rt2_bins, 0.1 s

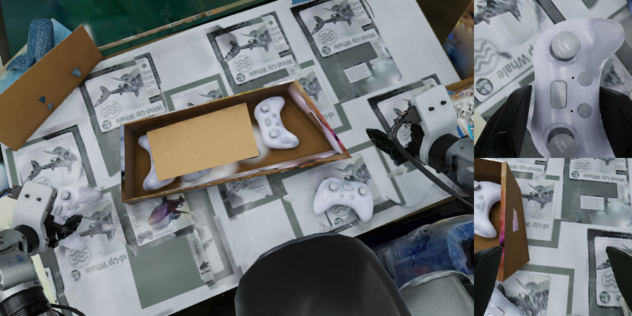R 255 -269 173, 73 13 -67, 15 -99 -2, 80. L 299 334 59, 42 -31 -86, -57 -82 2, 52. Camera 113 56 771, 26 -9 -96, -30 -95 0

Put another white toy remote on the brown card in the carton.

0 128 128 128 128 128 128 0 129 126 131 126 125 130 220
